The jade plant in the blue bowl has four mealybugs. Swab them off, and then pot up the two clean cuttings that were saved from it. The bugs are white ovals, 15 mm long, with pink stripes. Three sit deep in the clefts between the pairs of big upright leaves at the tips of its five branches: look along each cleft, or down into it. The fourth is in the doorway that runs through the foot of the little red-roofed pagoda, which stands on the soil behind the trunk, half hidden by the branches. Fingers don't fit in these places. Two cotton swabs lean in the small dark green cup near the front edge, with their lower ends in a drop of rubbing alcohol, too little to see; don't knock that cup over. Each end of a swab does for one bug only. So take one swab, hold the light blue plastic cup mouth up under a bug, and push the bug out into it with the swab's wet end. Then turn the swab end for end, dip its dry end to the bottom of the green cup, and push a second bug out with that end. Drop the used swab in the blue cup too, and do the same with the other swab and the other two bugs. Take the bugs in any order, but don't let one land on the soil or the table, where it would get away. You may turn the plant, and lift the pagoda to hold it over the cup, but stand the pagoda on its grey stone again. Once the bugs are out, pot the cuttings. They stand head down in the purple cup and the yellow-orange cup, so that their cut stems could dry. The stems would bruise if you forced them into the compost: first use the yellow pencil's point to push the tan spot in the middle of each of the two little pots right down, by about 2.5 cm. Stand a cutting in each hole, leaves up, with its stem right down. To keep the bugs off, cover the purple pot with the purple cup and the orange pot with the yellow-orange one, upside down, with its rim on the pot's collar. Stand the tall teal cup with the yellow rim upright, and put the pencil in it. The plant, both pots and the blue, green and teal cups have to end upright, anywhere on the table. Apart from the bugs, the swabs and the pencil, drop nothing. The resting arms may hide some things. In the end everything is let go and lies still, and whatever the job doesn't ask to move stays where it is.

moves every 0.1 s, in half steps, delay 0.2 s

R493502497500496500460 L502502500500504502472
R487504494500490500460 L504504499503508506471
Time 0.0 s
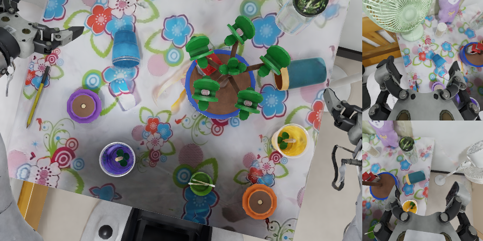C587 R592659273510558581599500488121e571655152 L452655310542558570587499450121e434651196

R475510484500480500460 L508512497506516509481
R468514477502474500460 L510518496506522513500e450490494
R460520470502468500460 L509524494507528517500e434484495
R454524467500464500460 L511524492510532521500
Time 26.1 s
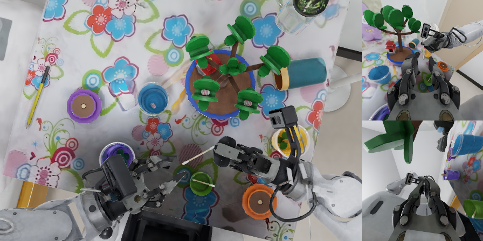C587 R524664247408493539493600502002e621626169 L509662237588506547547477415021e386617208

L514502510
L510500509
L507500507
L507502507
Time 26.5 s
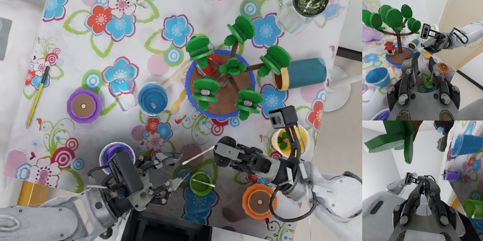C587 R524664247408493539493600502002e621626170 L512663239588506547547477415021e387619209

L505502505502500500495
L501500504502500500495
L500500502500500500492
L500498500500500500493
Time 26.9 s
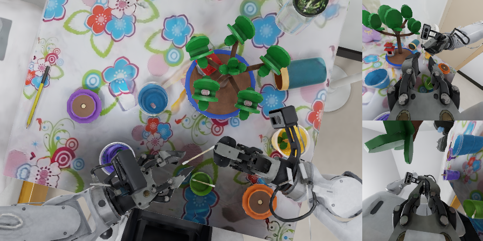C587 R524664247408493539493600502002e621626170 L513663239588506547547478414017e388620209

L500498500500500500494
L500498502500500500495
L500498502500500500495
L500498500500500500495
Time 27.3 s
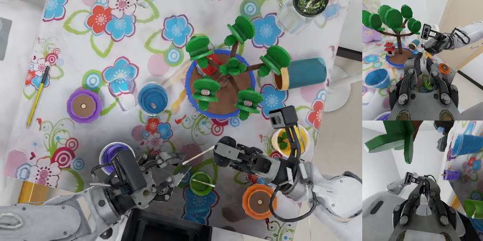C587 R524664247408493539493600502002e621626170 L512663239588506547547478414006e388620209

hold
hold
hold
L500498500500500500506
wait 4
R500500500500500500514
R500500500500500500514
R500500500500500500510
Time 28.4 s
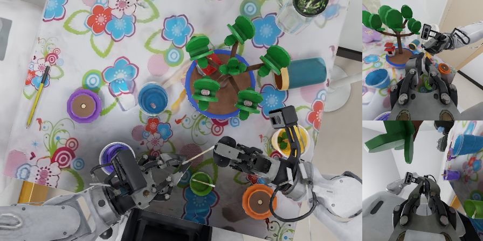C587 R524664247408493539493600502005e621626170 L512663239588506547547478414002e387620209

hold
hold
hold
hold
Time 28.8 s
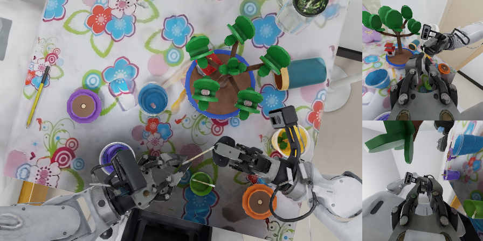C587 R524664247408493539493600502015e621625169 L513663239588506547547478414002e387620209

R508500497
R517502493
R540502495504502499500
R557504502508502499500
R568508519512504498500 L502502500498500502500
R570506533518504499500 L502504498497502507500
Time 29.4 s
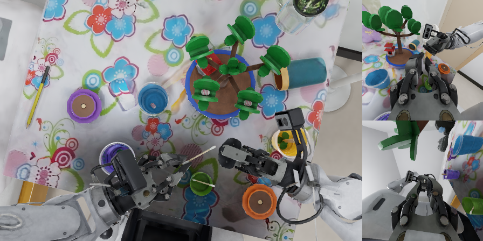C587 R528664246408491539492600504015e622624168 L513663239588506547547478414002e387620209

R554504531516504499500 L502502498499502506500
R542502531514504500500e488520500 L503504495498504513500
R540500530514502502500e484524501 L507510491494506523500
R528502524508504501500 L508510488493508530500
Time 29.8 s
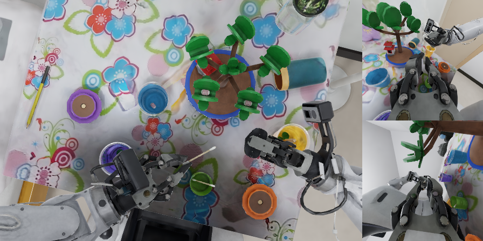C587 R541665251409487539493598516015e622625169 L513665239588512545547480414002e387619210

R512504510 L510508486492510534500
L511510484492510534500
Re492512491 L512506486492510534500
Re490514490 L512508486492510534500
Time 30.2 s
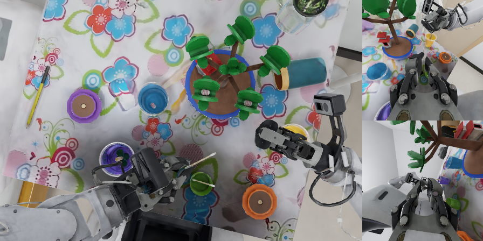C587 R545665255410485540493598520015e620627169 L514668236585537538546485412002e387617213

L514504485493510532500
L514506485494510534500
L514506485492510534500
L516504485491510532500e550542530
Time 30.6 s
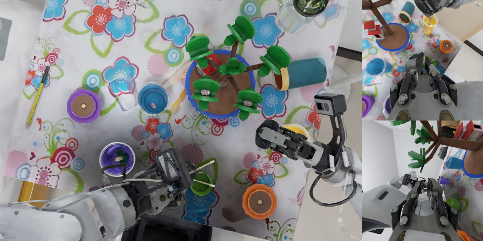C587 R545664255410485540493598520015e619628167 L515673233573561530543492410002e391619218

Re490512491 L516508485494510534500e560544532
Re490514490 L516506487493510532500
L516508489491508532500
L514512489492508534500
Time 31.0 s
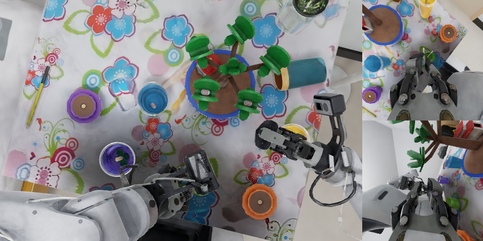C587 R545665255410486540493598520015e618629167 L517675229557579520538496408002e402626226

L514512487492510536500
L512512488492510536500
L514512487492510534500
Re490512491 L512512488493510532500e593456580
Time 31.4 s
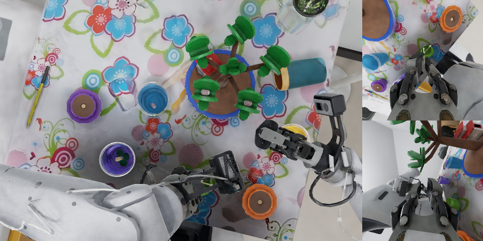C587 R545665254410485540493598520015e618630166 L519679226535593512534499406002e419629236

Re488514490 L510510490494508527500e584430591
L507506505500508524500
L506508501498508523500
L503510495496506523500
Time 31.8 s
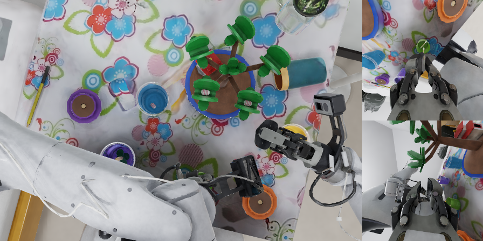C587 R545665254410485540493598520015e617631165 L521681224516599505529500404002e436623248

L502506498497504519500
L502504500498504514500
Re491510493 L502504500500504512500
Re491510493 L500504500501502506500
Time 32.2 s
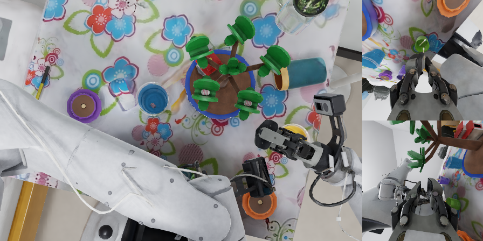C587 R545665254410485540493598520015e616632164 L521682222503600501525500403002e446616254

hold
Le503490506
Le503490506
hold
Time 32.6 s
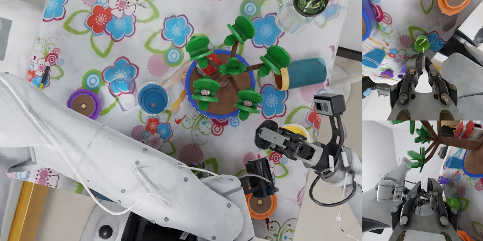C587 R545665254410485540493598520015e616633164 L521683222501600501524501403002e449614255

hold
hold
L502504498
L502508498
L502520500
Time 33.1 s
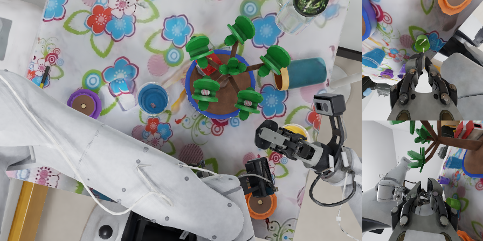C587 R545665254410485540493598520015e616633164 L521683222501600501524501403002e449613256

L502532500e514484508
L502540498e518480509
L499536506
L497530505
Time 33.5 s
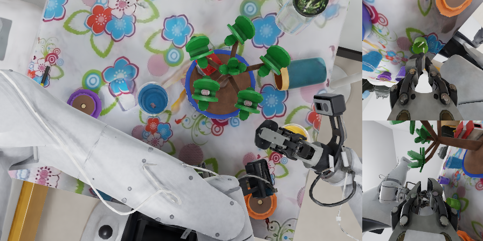C587 R545665254410485540493598520015e616633164 L522688221501600501524500403002e450612256

L498524500
L500520500e511488504
L500518500e513484506
L499514506
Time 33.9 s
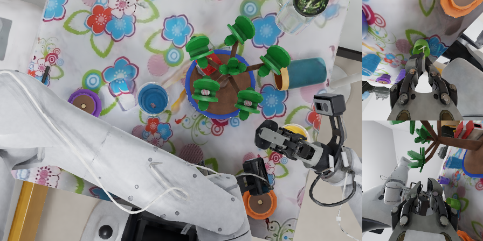C587 R545665254410485540493598520015e616633164 L522693221501600500524500403002e452612256

L499516504
L498516500
L498510500
L500506500e509488505
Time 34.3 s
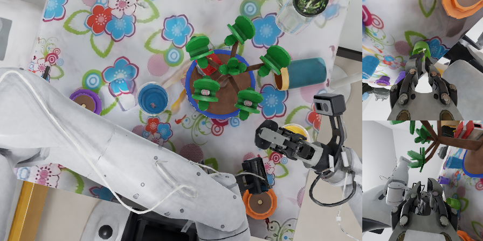C587 R545665254410485540493598520015e616633164 L522696222501600501524501403002e453610256

L500506502e509486505
L499504504
L499502504
hold
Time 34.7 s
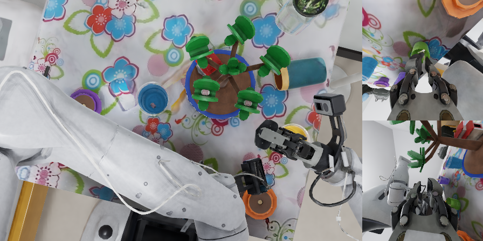C587 R545665254410485540493598520015e616633164 L522697222501600501524501403002e454609257

hold
L500492502
L500484502
L500462500
L500446500
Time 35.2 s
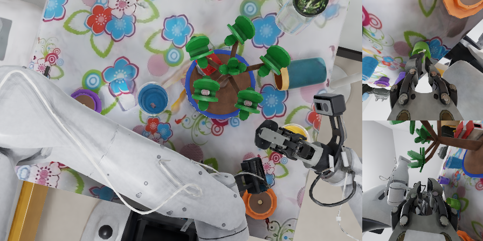C587 R545665254410485540493598520015e616633164 L522696222501600501524501403002e454608257

L498434511
Re491510493 L493430519502502498500
Re489512494 L495450519e492450515
L492456526505502495500e487446516
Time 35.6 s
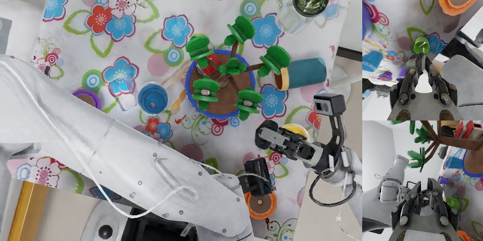C587 R545665254409486540494598520015e615633163 L521684223501600501524501403002e453602259

L485452541509502494500
L483448543507502495500
L481448546507502495500
L480448548507502495500
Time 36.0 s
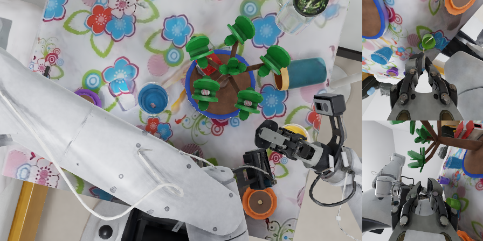C587 R545665254410485540493598520015e614634163 L519675230504600505523504403002e447592262

R498500500502500500500 L478448552509502494500e454440504
L487466533505500495500e474450502
R496500501504502497540 L486468537507500495500
R494502501505504493540e494506487 L479462544507502495500
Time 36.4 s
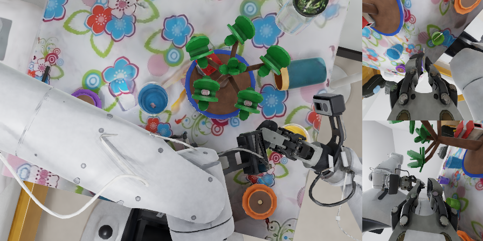C587 R545665254409485540493598520015e614635162 L516666239508599510523508403002e439583263

R491500497507502491540e495506485 L477452557509502494500
R494498499503502495540 L486468537505502495500
R490498500507504493533 L486474539507502495500
R486502500509506484518 L480470548509502494500e457466487
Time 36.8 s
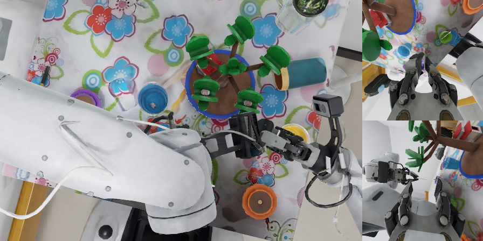C587 R544665254410489541499597524073e614635160 L512659247512598514521511403002e431577262

R483500497513506482505 L476462563511502492500e446462483
R489498498509502490500 L482476540506502497500
R487500496506502489500 L481484542508500497500
R484504499511506482500 L477484555509502494500
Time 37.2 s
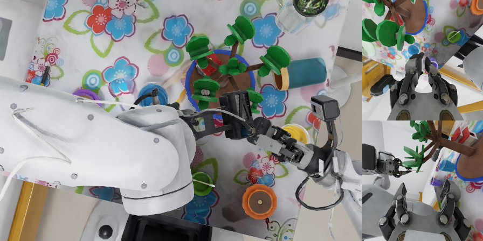C587 R541666254410495544509595530091e614634158 L508653256516597519520516403002e422572259

R479502495513506480500e498500478 L471480570511502492500
R479502495513506480500 L471490570511502492500
R479500497513506482500 L470500572511500494500
R477500498513506482500 L469506570509502494500
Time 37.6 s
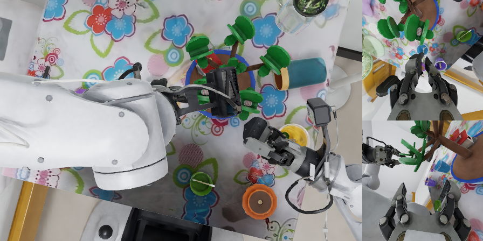C587 R537668254412505548525590537091e614634155 L504650268522594525518521404002e414571256

R479502497513506480500 L469514568509502494500
R479500495513506480500 L469522568509500494500
R479500495513506482500 L468530564509500494500e471530485
R477502496515506479500 L470534562509502494500e473532486
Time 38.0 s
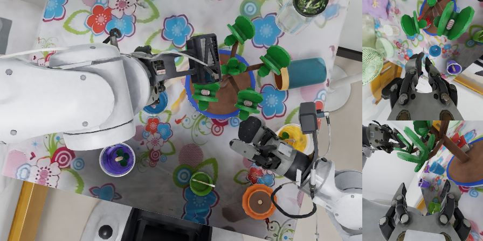C587 R534669254416512552538582542091e614634153 L499652280526592531517527405002e407572252

R475504496516506477500 L472538560507502495500
R477498496511504482500 L475530547506500497500
R473500494513506480500 L479524534504500499500
R469502497518508473500 L486520527504502499500
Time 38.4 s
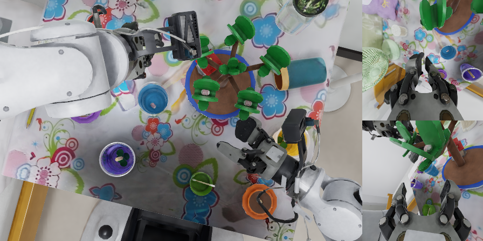C587 R529670254422521558554569548091e613634150 L494658293530588536517533407002e403577250

R460502493520508472500 L489512518
R460500493520508472500 L493506505
R460502493518508473500
R460500493518506473500
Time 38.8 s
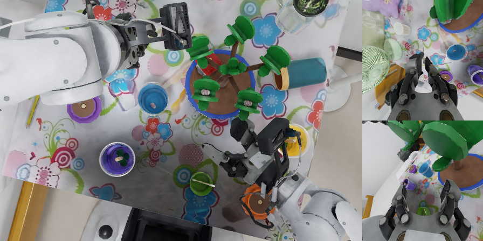C587 R524672254432530567572547551091e610636149 L492661297531587538516534407002e402578249

R453506496518506473500
R447512499515506471500e452538502
R434518505512504474500e440546514
R429522510508504476500
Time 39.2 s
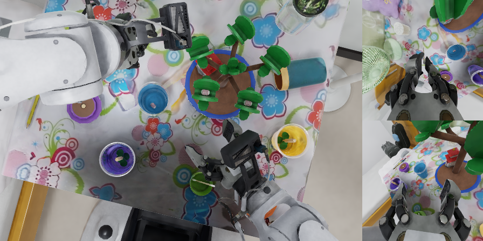C587 R518674254442534574582526552091e606640149 L492661297531587538516534407002e402578249

R441522510505502481500
R448528517502502486500
R453542524502502486500
R453544524502500487500
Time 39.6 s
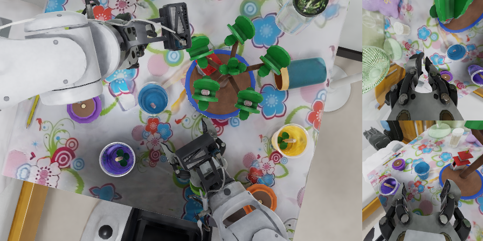C587 R506680257452540578587507549091e594649154 L492661297531587538516534407002e402578249

R467540522501500492500
R479534520
R489530518502500498500
R490524514
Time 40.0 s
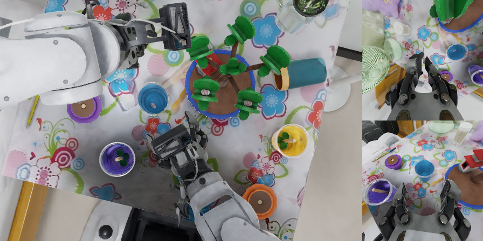C587 R500689261456543579587501549091e586652159 L492661297531587538516534407002e402578249

R490520510
R491514508500500498500
R493512505
R495510507
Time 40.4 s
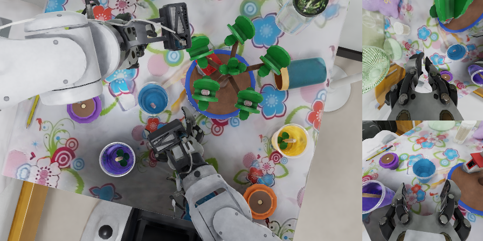C587 R498693263456543579587500549091e584653161 L492661297531587538516534407002e402578249

R495510507
R495510507
R495510505
R496506503
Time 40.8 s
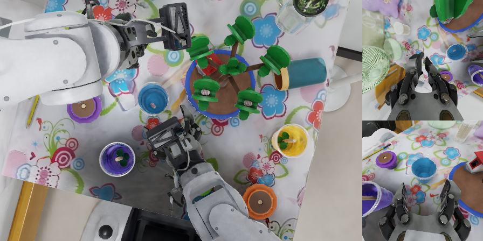C587 R498695264457543579588499548091e582654162 L492661297531587538516534407002e402578249

hold
hold
hold
hold
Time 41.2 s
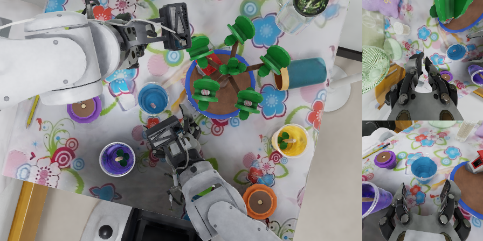C587 R497696265457543579588499548091e581654163 L492661297531587538516534407002e402578249

hold
R497502505
R493506509
R489510520
R486512525
R485512529
R486512527
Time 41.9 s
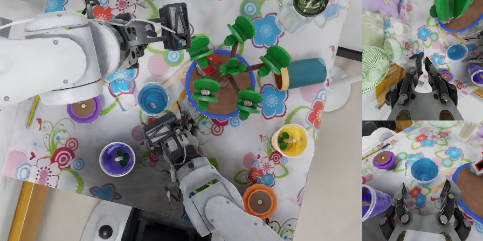C587 R495698268456543579587499549091e579654165 L492661297531587538516534407002e402578249

R488510524
R492508515
R494506513
R496506513
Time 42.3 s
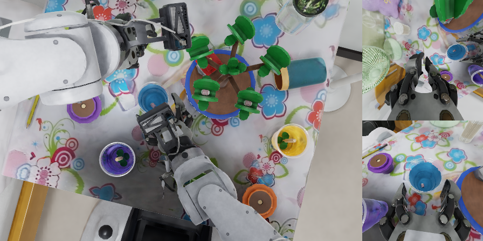C587 R493700272456543579587499549091e575655169 L492661297531587538516534407002e402578249

R494504513
R494504513
R496504511
R496504511
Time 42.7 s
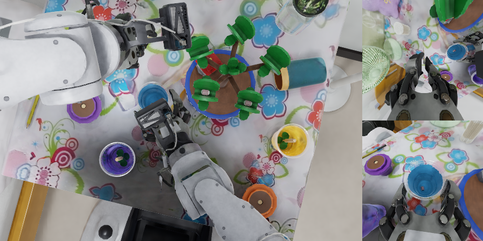C587 R492701274456543579587499549091e573655170 L492661297531587538516534407002e402578249

R499502508502500498494
R501500504502500500494
R500500502500500500488
R500502500500500500488
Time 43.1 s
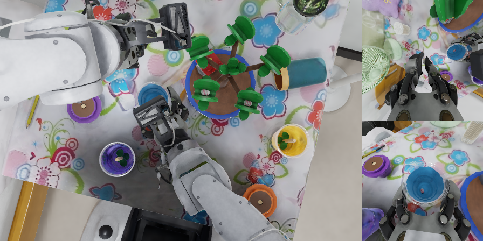C587 R491702276456543579587499549086e572655172 L492661297531587538516534407002e402578249

R500502500500500500488
R502500500500500500488
R502502500500500500488
R502502500500500500488
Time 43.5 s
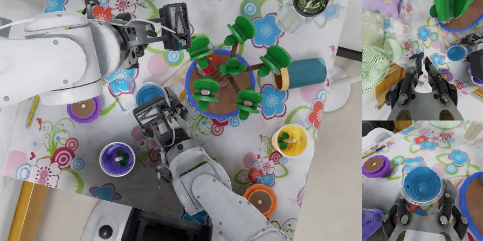C587 R491702276456543579587499549075e572655172 L492661297531587538516534407002e402578249

R502502500500500498494
R502502500500500498494
R502502500500500500494
R502502500498502500504
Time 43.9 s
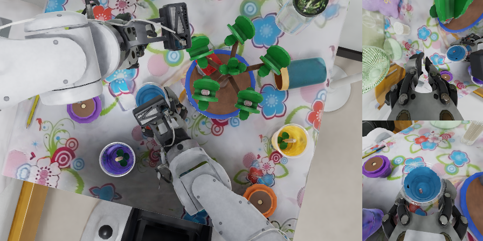C587 R491702276456543579587499549075e572655172 L492661297531587538516534407002e402578249

hold
hold
hold
hold
hold
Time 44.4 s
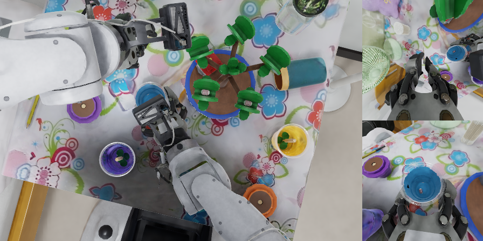C587 R491702276457543579587499549075e572655172 L492661297531587538516534407002e402578249

R502494498 L506490497498500498500
R502486498 L509480492
R505470493 L522454486494502499500
R507458491 L532434476489504498500
R512462478 L541424477489504496500
R518470464 L536430476489504498500
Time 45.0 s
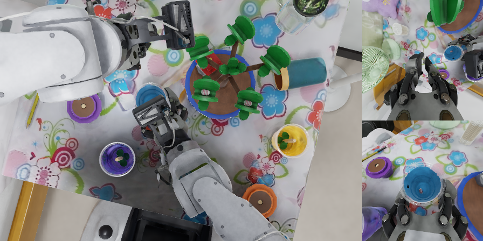C587 R492697275457544579588499548075e574655170 L495654294532589532516529405002e403576250

R523480456 L535434478491504497500
R530484450 L537436478491504497500e516492509
R540488447 L540438475487504498500e520496513
R543492444 L544442472487504496500
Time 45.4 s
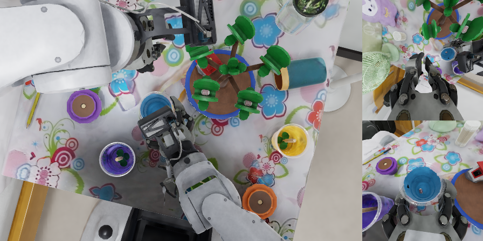C587 R495693268457543579588499548075e580654165 L501642289534591525514522403002e405572251

R552488451 L546448470485506494500
R560486457 L547452466485508494500
R561486463 L546458470485506496500
R564486469 L545478468485506496500
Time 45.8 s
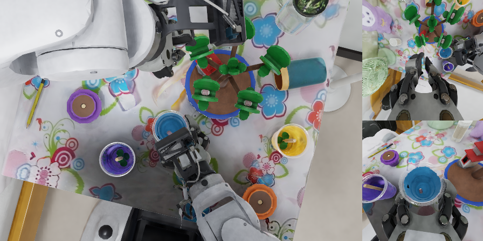C587 R505690257457543579588500548075e591650156 L510630282537592513511509401002e411570254

R566484473 L545494468485508496500
R567484478e546464462 L541504467485508496500
R568484495e542466473 L539524469485506496500
R570482508 L540544471485508496500
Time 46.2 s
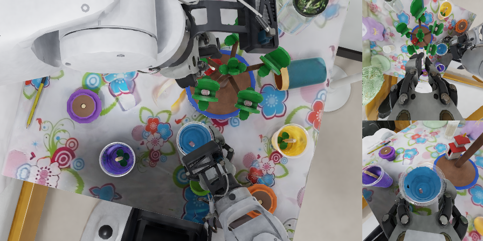C587 R518687252457544579588499548075e601644149 L519628276540592501506499400002e417570257

R561482514 L530548473487506498500
R553482525 L521538480490504500500
R551480538 L518532485494504499500
R555478548 L516530487494504499500
